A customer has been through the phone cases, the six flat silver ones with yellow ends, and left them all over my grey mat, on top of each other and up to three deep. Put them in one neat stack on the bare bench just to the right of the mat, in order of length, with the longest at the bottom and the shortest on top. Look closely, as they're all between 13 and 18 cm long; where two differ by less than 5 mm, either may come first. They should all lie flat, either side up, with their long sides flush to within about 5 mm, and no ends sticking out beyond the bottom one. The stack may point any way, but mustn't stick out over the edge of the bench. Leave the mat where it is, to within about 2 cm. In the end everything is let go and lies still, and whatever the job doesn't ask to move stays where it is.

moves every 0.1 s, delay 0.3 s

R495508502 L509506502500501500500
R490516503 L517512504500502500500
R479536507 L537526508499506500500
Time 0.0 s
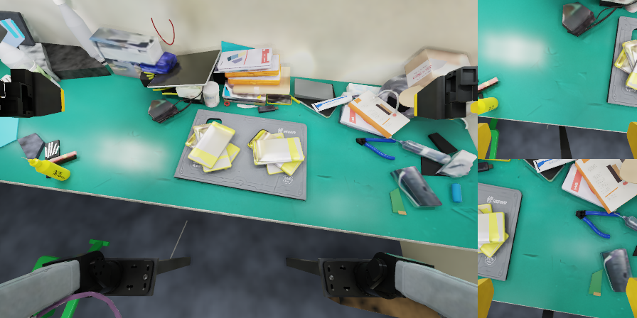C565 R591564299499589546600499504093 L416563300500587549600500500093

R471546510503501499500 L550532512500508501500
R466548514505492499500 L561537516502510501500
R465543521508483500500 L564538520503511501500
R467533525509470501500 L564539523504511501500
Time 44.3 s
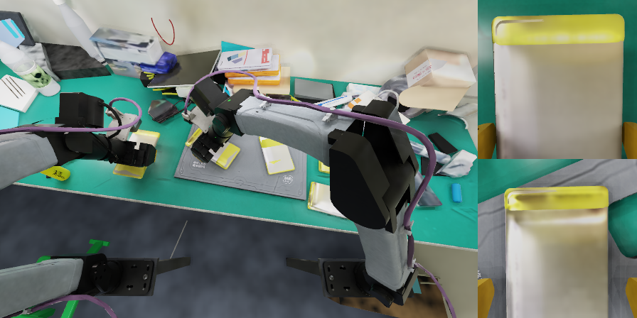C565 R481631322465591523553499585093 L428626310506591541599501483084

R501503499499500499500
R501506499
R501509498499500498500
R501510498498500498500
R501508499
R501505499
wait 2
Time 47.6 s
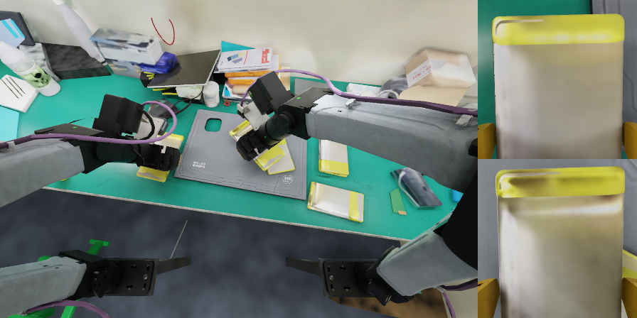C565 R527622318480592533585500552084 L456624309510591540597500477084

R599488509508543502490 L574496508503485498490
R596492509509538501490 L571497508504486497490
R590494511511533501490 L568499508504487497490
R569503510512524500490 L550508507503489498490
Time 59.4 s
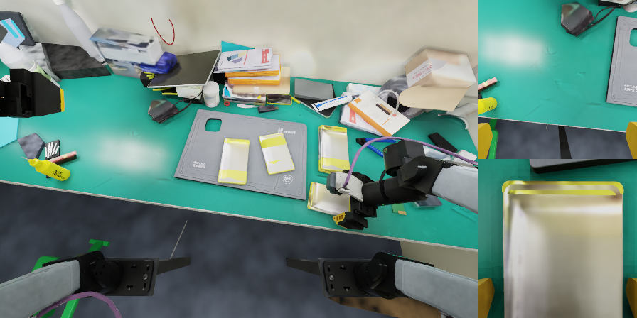C565 R573637278459591507524504597093 L416562300501587549600499499091

R499503496
R499502496
R499502496
R500502496
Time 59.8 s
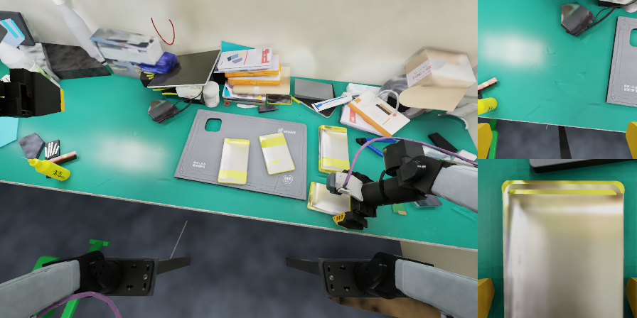C565 R573637278459591506524504597093 L416562300501587549600499499091

R500502496
R500502496
R500502496
R500502496
R500502496498500500479
R500502496498500500479
R500501495498500500490
R500501495498500500490
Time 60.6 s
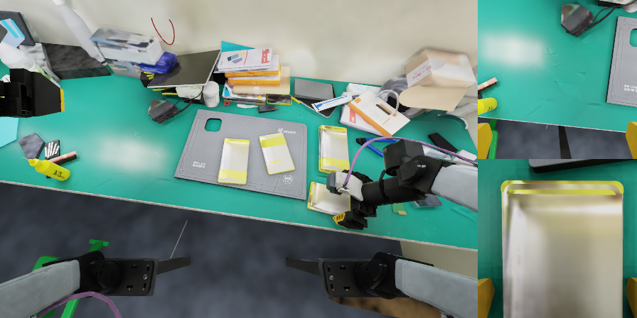C565 R573637278459591507524504597084 L416562300501587549600499499091

R499501495498500500490
R500495499502500499490
R501489503507500498490
R503480509513500497490
R503471514520500496490
R502459522518510499490
R501452526514519502490
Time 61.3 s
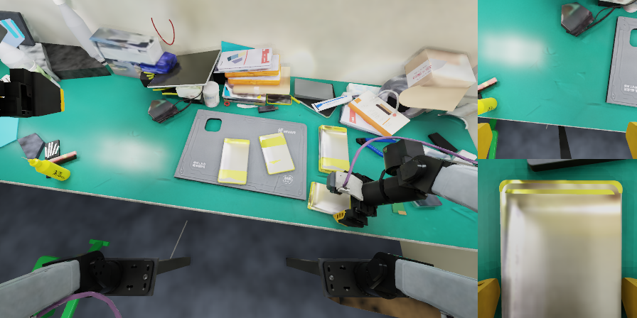C565 R574636278461592509524501597084 L416562300501587549600499499091

R503456540510532505490
R505459555510540507490
R504466559509546508490
R505468561508549509490
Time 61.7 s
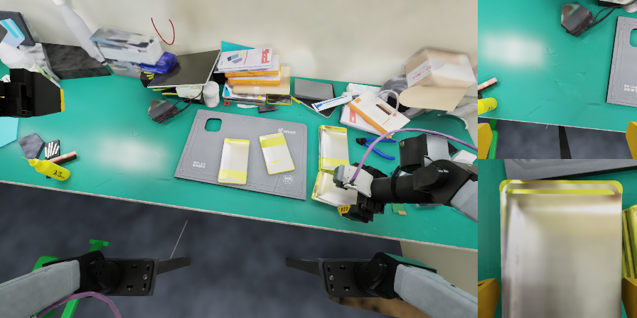C565 R575625285467590526542489590084 L416562300501587549600499499091

R506466566510551510490
R508462572512552510490
R508453579517553510490
R508445584520553510490
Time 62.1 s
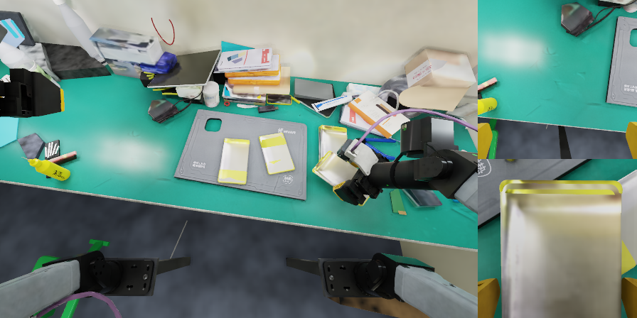C565 R576622294475591534573494568084 L416562300501587549600499499091

R508459579518553510490
R509476571516553510490
R509496552511543508490
R509504539508533505490
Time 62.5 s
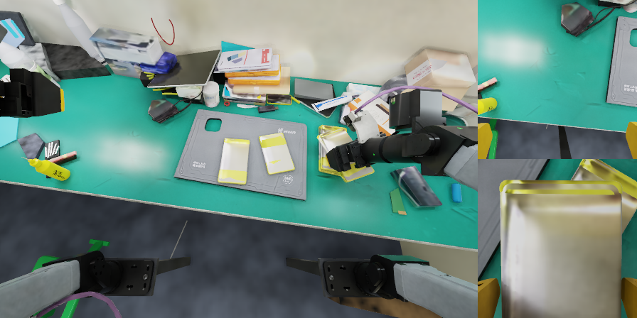C565 R577616312491588546597496526084 L416562300501587549600499499091

R507497532510521503490
R504490531511513502490
R501489525510507501490
R499492519508504500490
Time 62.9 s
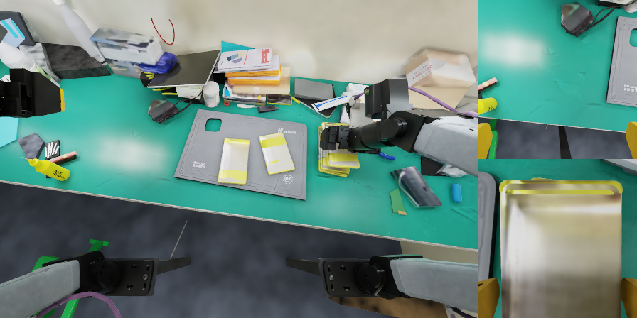C565 R579625317505592539599499489084 L416562300501587549600499499091

R499494514506502500490
R499496510505502500490
R499493511506501500490
R499492511506501500490
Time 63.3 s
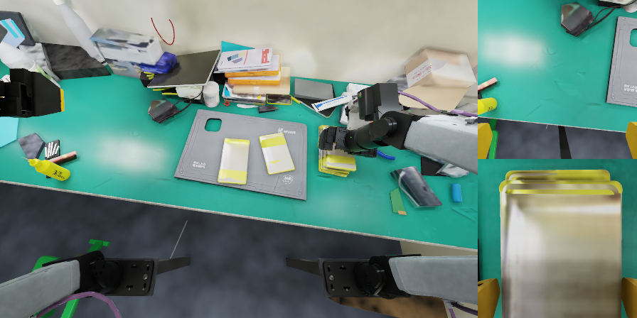C565 R580628317507593537599499486084 L416562300501587549600499499091

R498491511507501499490
R498491511507501500490
R499491511507501500490
R499491511507501500490
R499491511506500500490
R499492510506500500490
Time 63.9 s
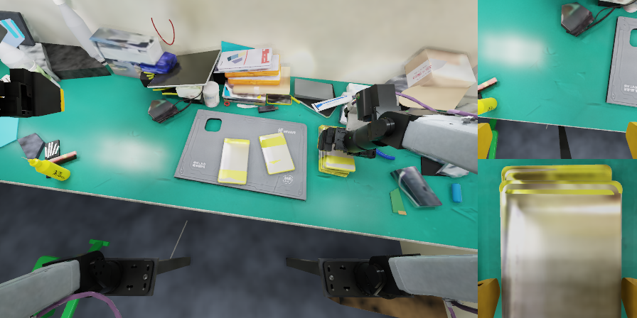C565 R580629317507593536599499485084 L416562300501587549600499499091

R499493509505500500490
R499494507504500500490
R499495504
R500496502
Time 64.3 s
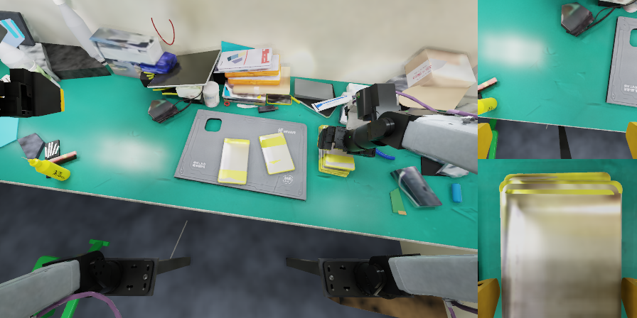C565 R580628318507592539599499485084 L416562300501587549600499499091

R500497501
R500497500
R500497500
R500497500
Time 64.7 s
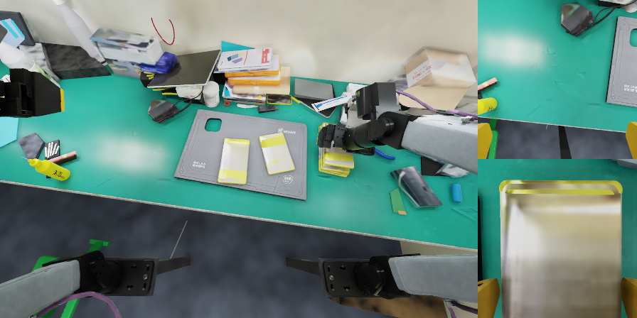C565 R579627319507591541599499485084 L416562300501587549600499499091

R500497500
R500497500
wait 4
R500503499
R500505499498500500490
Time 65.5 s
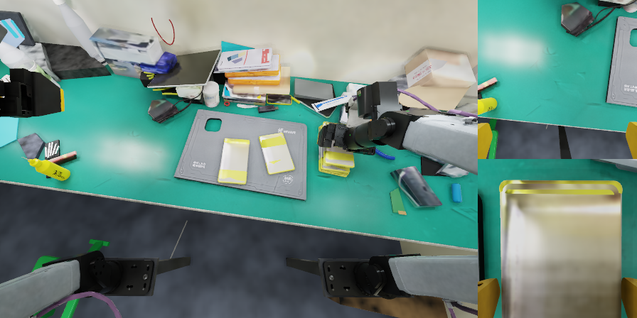C565 R579627319507591541599499485084 L416562300501587549600499499091

R500507498
R500508498497500499490
R500509498497500499490
R500510498496500500490
R500510497496500500514
R500510498496500500511
R500510498496500500508
R500510498496500500500
R500510498496500500500
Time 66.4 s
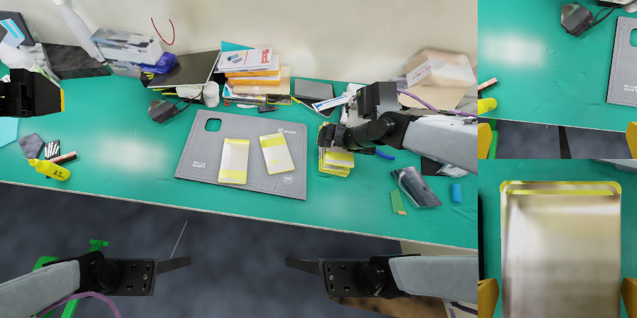C565 R579627319507591541599499485093 L416562300501587549600499499091

R500510498496500500500
R500499500500500500500
R500485503505500500500
R500470505510500501500
